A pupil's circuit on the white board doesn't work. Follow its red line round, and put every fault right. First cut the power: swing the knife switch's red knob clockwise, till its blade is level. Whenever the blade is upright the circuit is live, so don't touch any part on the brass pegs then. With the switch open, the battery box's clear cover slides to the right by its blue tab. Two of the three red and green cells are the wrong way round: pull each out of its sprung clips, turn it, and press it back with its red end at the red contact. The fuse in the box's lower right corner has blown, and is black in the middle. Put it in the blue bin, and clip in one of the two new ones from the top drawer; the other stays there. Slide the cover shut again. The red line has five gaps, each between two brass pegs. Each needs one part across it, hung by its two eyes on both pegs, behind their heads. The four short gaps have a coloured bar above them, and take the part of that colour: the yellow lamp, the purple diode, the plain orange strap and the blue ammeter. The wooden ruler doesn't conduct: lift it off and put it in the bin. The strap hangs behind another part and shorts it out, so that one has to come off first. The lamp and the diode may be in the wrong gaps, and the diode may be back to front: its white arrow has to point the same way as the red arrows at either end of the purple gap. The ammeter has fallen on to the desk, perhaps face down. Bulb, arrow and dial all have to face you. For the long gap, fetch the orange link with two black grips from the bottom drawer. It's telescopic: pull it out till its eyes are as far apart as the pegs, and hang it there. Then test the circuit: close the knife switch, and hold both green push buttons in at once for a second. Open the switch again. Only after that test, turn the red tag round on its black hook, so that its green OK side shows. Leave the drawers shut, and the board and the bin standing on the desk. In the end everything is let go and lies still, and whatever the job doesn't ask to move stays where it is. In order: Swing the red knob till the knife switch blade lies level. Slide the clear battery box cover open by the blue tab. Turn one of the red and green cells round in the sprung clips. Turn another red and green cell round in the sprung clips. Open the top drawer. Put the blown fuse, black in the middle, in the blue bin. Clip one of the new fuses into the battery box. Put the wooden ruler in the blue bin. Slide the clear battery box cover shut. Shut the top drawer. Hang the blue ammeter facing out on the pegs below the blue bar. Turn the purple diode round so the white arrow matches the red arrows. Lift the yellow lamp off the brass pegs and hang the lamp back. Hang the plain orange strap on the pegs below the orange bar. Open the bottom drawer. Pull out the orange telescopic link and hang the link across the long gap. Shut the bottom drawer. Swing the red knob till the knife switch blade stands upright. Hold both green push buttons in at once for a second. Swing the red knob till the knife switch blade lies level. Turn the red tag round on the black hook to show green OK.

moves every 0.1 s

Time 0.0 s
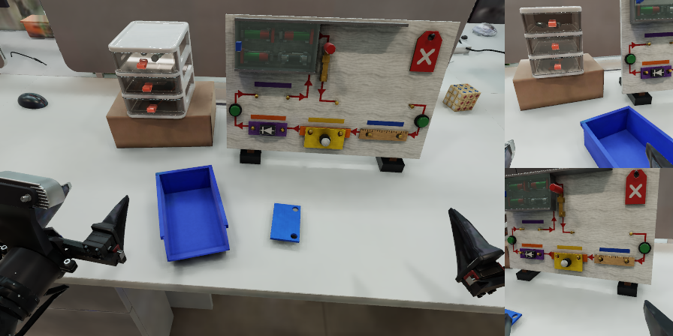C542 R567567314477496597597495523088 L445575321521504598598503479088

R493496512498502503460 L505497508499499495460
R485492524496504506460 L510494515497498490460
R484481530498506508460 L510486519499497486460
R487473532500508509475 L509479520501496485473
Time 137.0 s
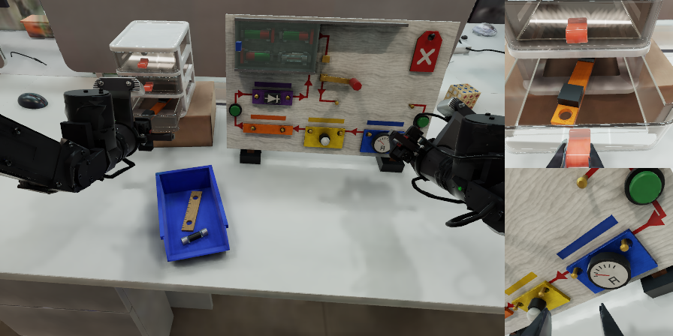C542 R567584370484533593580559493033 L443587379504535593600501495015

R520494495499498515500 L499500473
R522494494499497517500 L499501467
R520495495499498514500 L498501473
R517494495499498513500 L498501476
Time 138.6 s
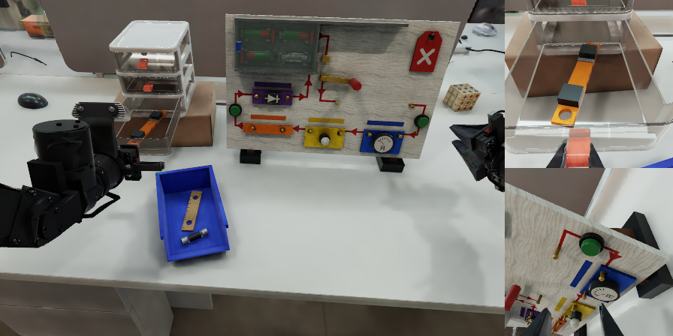C542 R589578366468524592547588494033 L443587361504535594600501495015

R500502499
R498502499
R498502499
R498502499
R498502499
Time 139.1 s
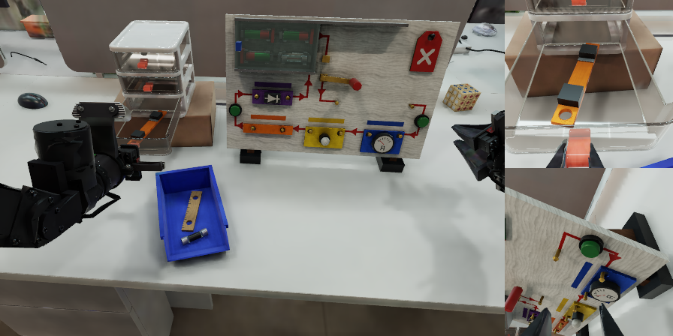C542 R590578366468523592546589494033 L443587360504535594600501495015

R498502499
R499501499
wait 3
L500501500499499500514
L500501500499499500513
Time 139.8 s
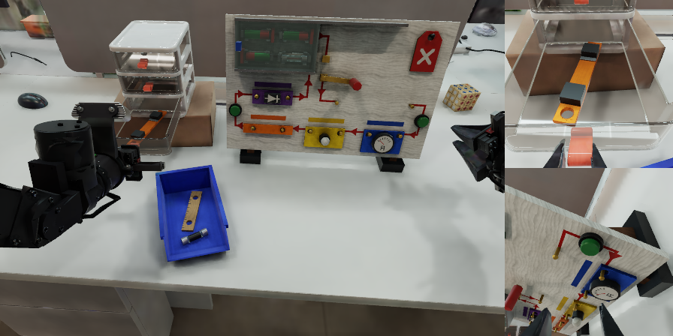C542 R589578366467523592545589494033 L442588360502536593600502497022

L501500500500501500509
L504497501
L504497501
L503498501
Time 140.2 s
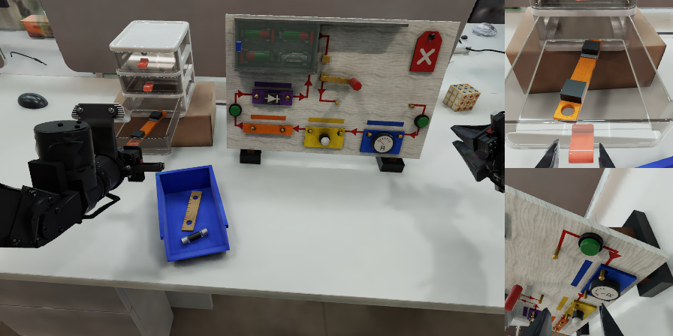C542 R589578366467523591545589493033 L442588360503536593600501496027

L501489494496502501500
L500481487492502502500
L498482490485503503500
L497493496478505503500
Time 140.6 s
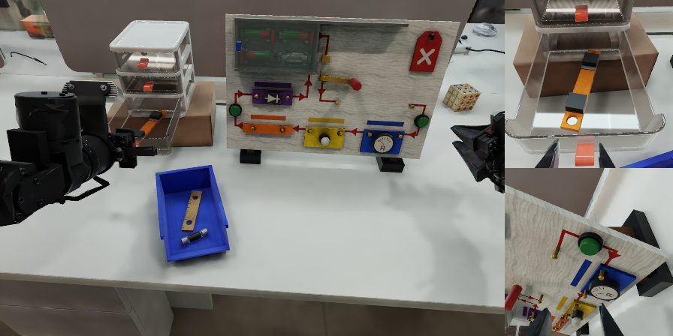C542 R589578366467524591545589493033 L442579359504544590600503494027

L497499500475506503500
L498500500475506503500
L498502502474506503500
L498502504475506503500
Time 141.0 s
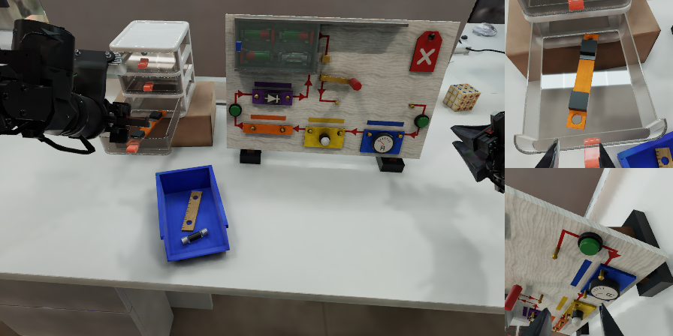C542 R589578366467524591545589493033 L441575361507565576599504487027

L498504507475507503500
L498506509475507503500
L498507510477507502500
L499507507479506501500
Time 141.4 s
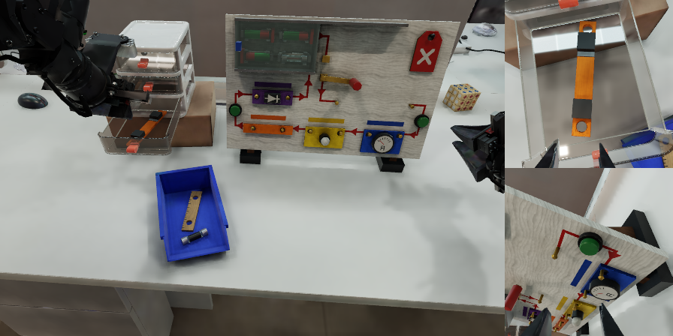C542 R589578366467524591545589493033 L440574368509584553597504478027

L499507504483505501500
L500510500488503501500
L500512498492502500500
L500511498494502500500
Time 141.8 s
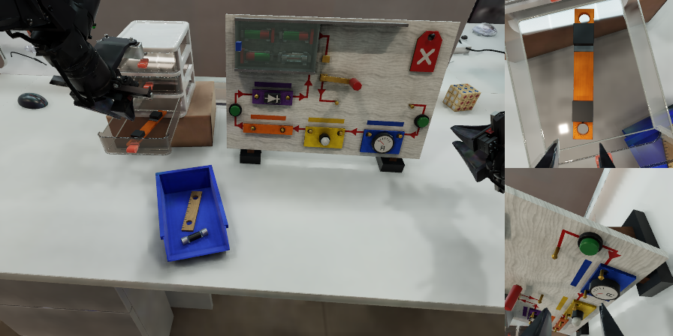C542 R589578366467524591545589493033 L439576370509590542597502474027

L500509500495502500500
L501509500495501500500
L501510500495501499500
L500508498495501499500
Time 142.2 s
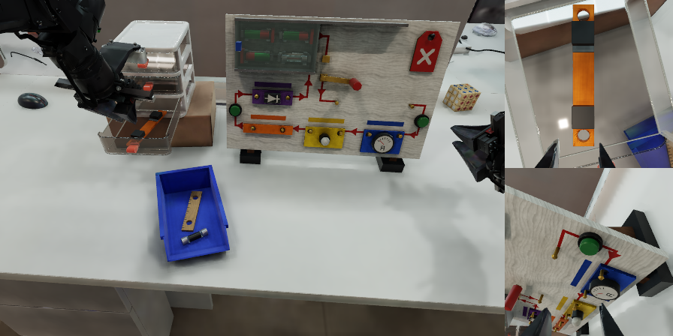C542 R589578366467524591545589493033 L439579371510592539596501473027

L500505497497501500500
L500502497
L501502497
L500502497
L500502497
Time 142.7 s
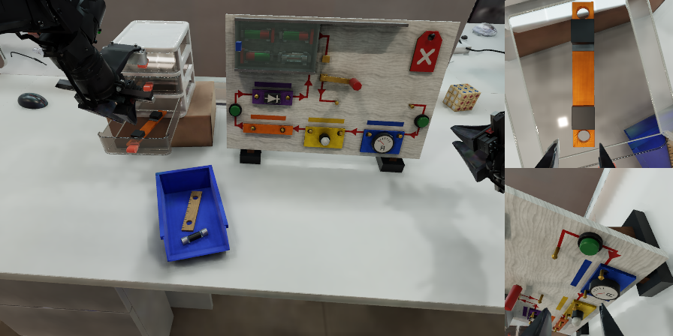C542 R589578366467524591545589493033 L439579371510592538596501473027

L500502497
L500502498
hold
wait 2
L501507502
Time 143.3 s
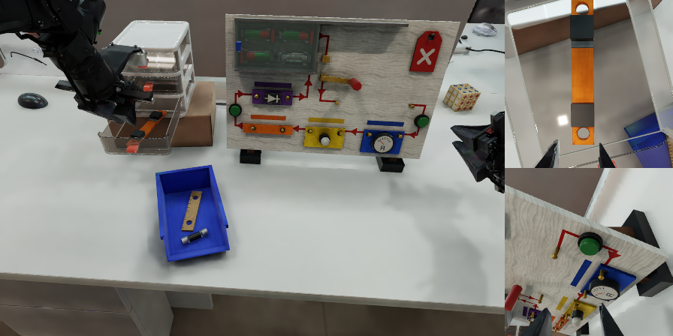C542 R589578366467524591545589493033 L439579371510592537596501472027

L502514504
L502516507
L502514507
L502509507
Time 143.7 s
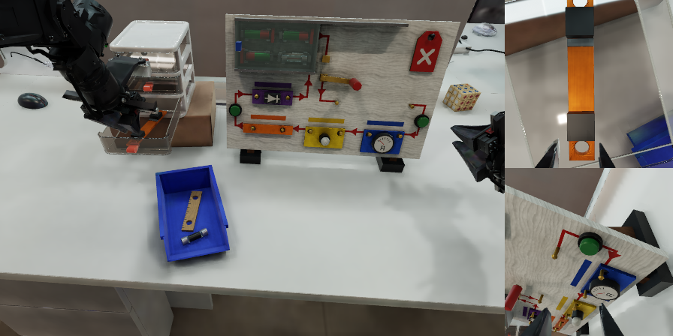C542 R589578366467524591545589493033 L440585371509593536596501472027

L502507506501500499500
L502507505
L502507504
L502506505
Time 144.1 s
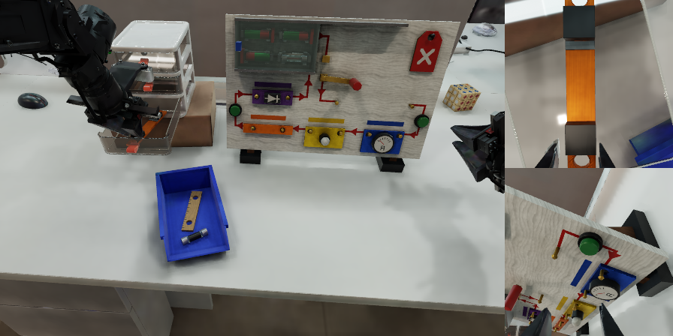C542 R589578366467524591545589493033 L440588373509593536596501472027

L502506505
L502506504
L502503503
L502500503
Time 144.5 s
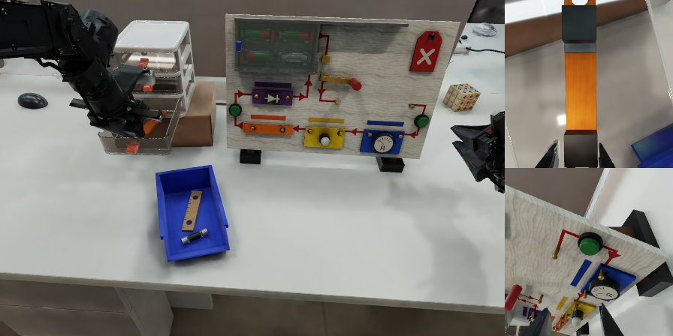C542 R589578366467524591545589493033 L440590373509593536596501472027

L502500502
L502500502
L502499502
L502499501
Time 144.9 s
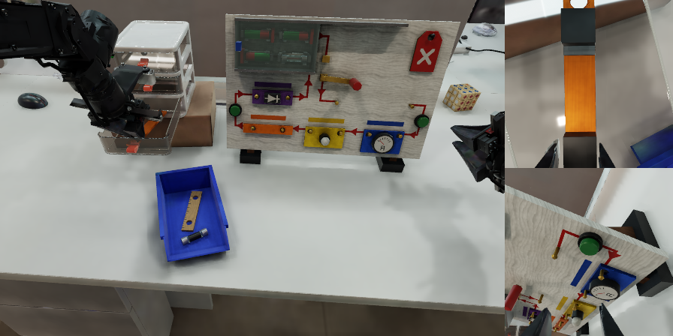C542 R589578366467524591545589493033 L440590374510593536596501472027

L501500501500500500482
L501500501500500500482
L500500501500500500490
L500500500500500500490
L500499500500500500490
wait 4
L500489500496500501490
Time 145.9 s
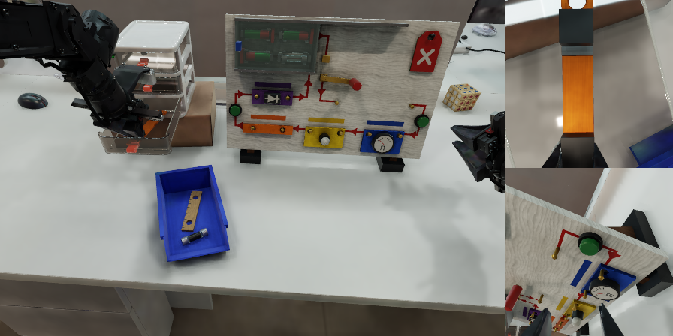C542 R589578366467524591545589493033 L440589374510593535596500472020

L500478500492500502490
L500472498489500503490
L499474494487500503490
L498486490491500502490
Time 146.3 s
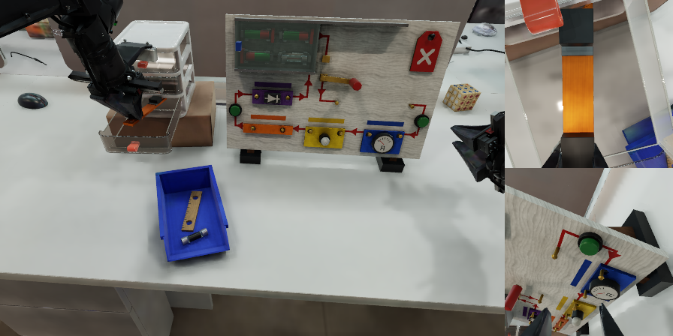C542 R589578366467524591545589493033 L441579375508596526596500471020

L498495486495500502490
L498496476
L499490466
L499489477
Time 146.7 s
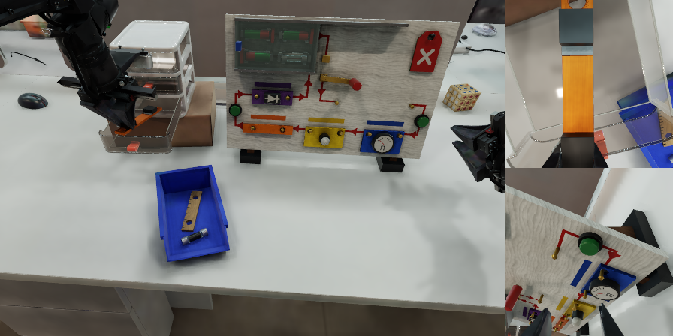C542 R589578366467524591545589493033 L440577366507598521596500471020

L499478480
L499469473
L512468472504504501490
L526475480507509502490
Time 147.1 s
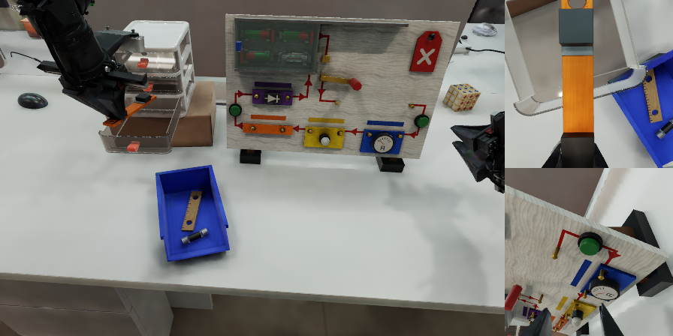C542 R589578366467524591545589493033 L443567357507596525595501468020

L522490491505508501490
L523495499508510502490
L527497502511512503490
L525495502510510502490
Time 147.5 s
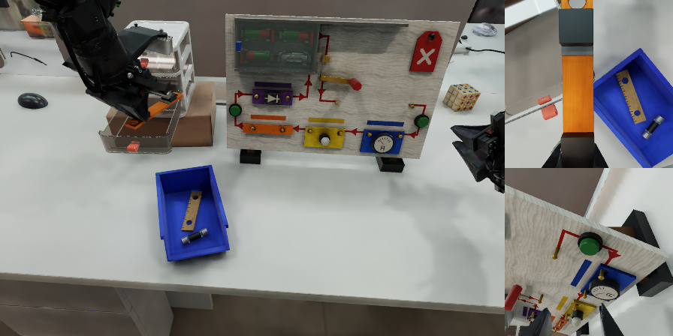C542 R589578366467524591545589493033 L454566355510594532589506456020

L526495504510510502490
L529496504512511504490
L525497503510510503490
L527496505511510503490
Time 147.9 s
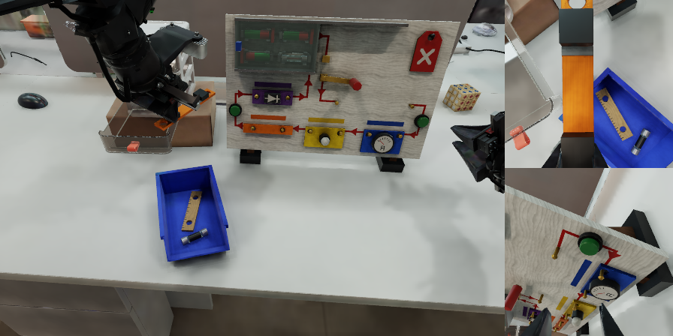C542 R589578366467524591545589493033 L464566354513590541583513445020

L528496507513510505490
L525496505511509504490
L527496506511509504490
L528496508513510505490
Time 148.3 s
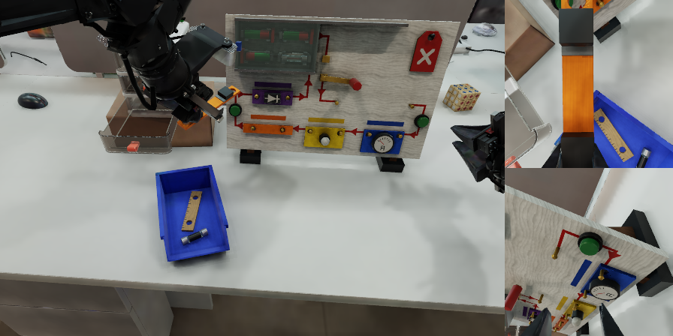C542 R589578366467524591545589493033 L474566355514586550574524438020

L525497507511509504490
L526497508512509505490
L529498510514508507490
L525499508511507505490
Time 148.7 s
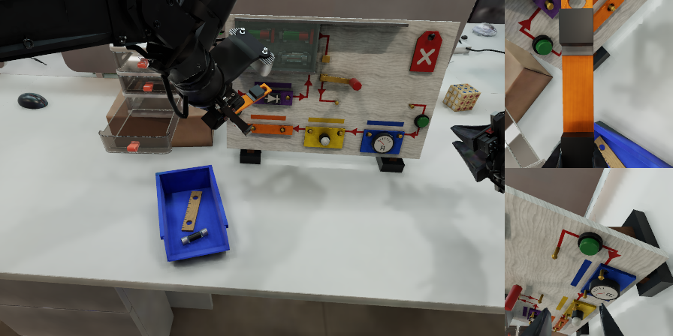C542 R589578366467524591545589493033 L486567356517579559564537432020

L527499508511508505490
L529499511513508507490
L526499509512507506490
L527499508512508505490
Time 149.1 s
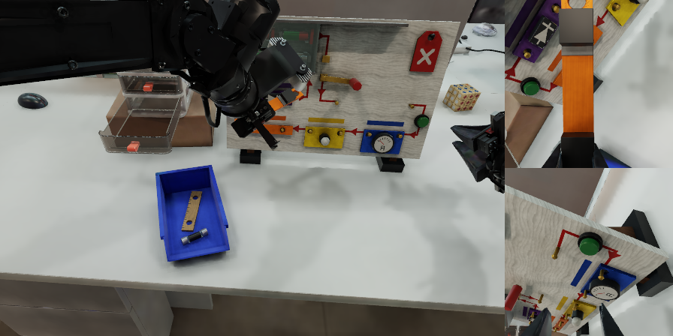C542 R589578366467524591545589493033 L496568358519573566553549431020

L529498510514508506490
L524498510512506505490
L528498508511508506490
L531497510513508507490
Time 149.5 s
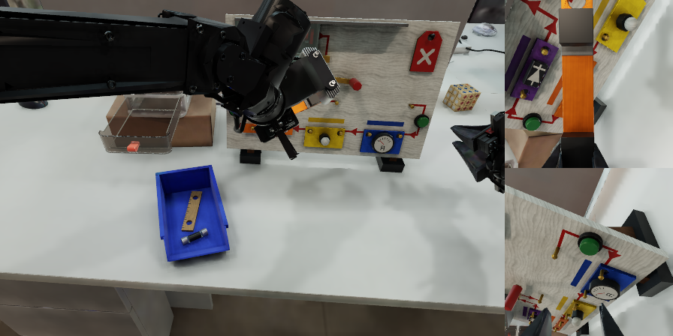C542 R589578366467524591545589493033 L506570360522565573542561433020

L524496510512506505490
L528495508513507505490
L531494511515507506490
L525497510512505505490
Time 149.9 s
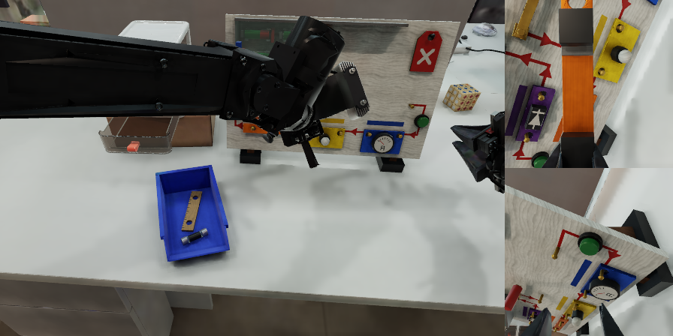C542 R589578366467524591545589493033 L517572362525557578530572438020

L528496509512506505490
L531493513515506506490
L526493512513505505490
L527496510513505506490
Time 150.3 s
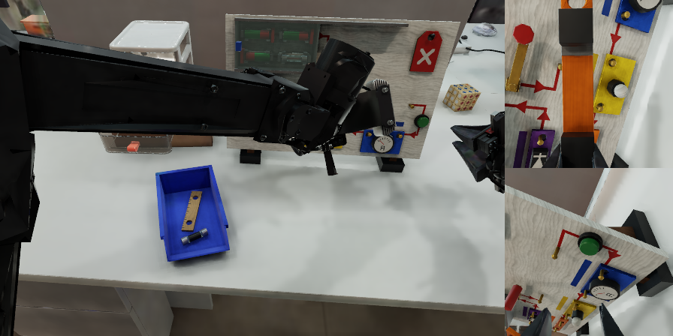C542 R589578366467524591545589493033 L528573365528549582518582445020

L530494514515505506490
L526494512513504505490
L527496511513504506490
L530494514515504507490
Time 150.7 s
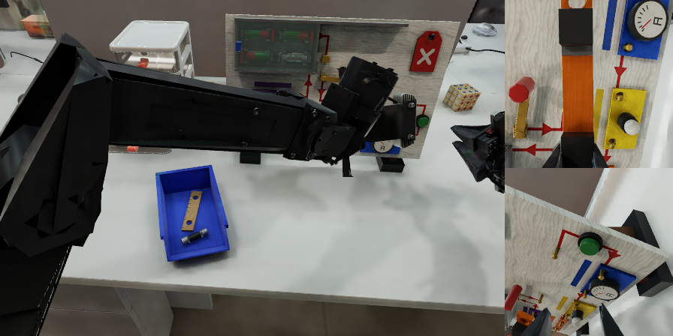C542 R589578366467524591545589493033 L539575369531539587507590457020

L526495511513503506490
L522497511511502505490
L518494514511501504490
L516494514511501503490
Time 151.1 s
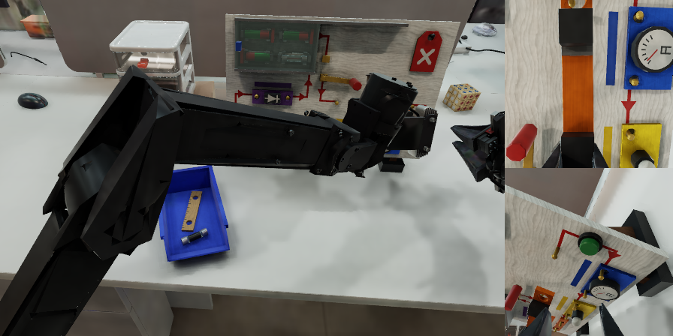C542 R589578366467524591545589493033 L548577373533531589498595468020

L513495511509501503490
L508493511506501501490
L503492511504500499490
L501492511503499498490
